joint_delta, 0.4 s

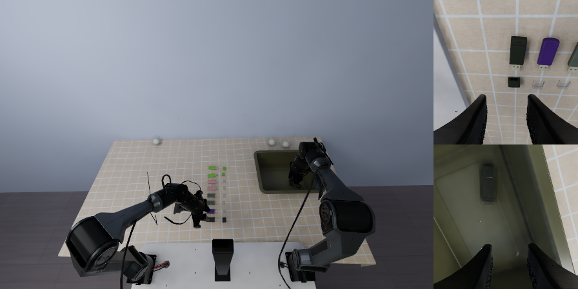R joints -5 96 -70 -1 67 105, 318 -329 138, 6 -4 -100, -95 32 -7, 33. L joints -37 85 -45 -32 45 -109, 169 56 96, -7 -42 -91, 100 -1 -8, 32. Camera -70 9 866, 62 0 -78, -1 -100 -1

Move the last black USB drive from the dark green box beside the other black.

R437595442452480485501 L477503475536502445501
